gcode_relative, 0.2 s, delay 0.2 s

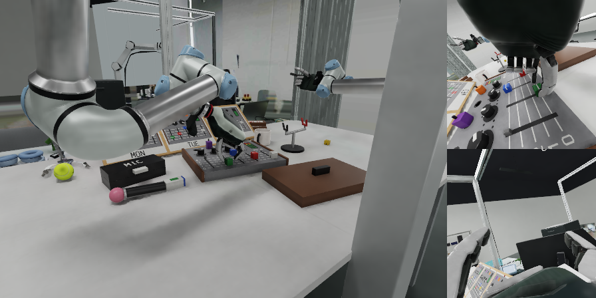R 771 -800 395, 59 71 37, 80 -53 -27, 94, tips 37 78 213, 34 190 206, 11 102 144, -14 105 142, -31 108 141. L 370 29 68, 17 -4 -98, -20 -98 0, 44, tips -31 93 213, -33 150 214, -14 98 148, 10 103 143, 26 109 141. Camera -361 557 398, 78 -54 -31, -57 -82 0

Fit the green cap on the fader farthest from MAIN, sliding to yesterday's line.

T1 G91 G1 X0.0 Y0.0 Z0.0 A0.0 B0.0 C0.0 S94.0
T2 G91 G1 X-0.1 Y-0.1 Z-0.7 A0.0 B0.0 C0.0 S51.4
